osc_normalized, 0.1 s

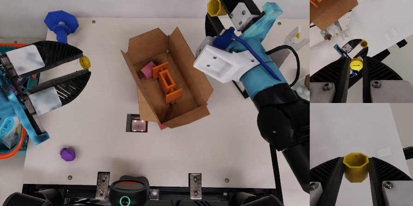R 404 -150 342, 94 31 -15, 25 -31 92, 34. L 255 91 398, 59 -71 -39, 75 29 60, 17. Camera 110 -32 700, 27 1 -96, 1 -100 -1

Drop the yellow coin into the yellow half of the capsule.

[0.026, 0.075, 0.034, 0.065, -0.031, 0.017, 1.00, 0.048, 0.030, -0.028, -0.034, 0.045, 0.047, 1.00]
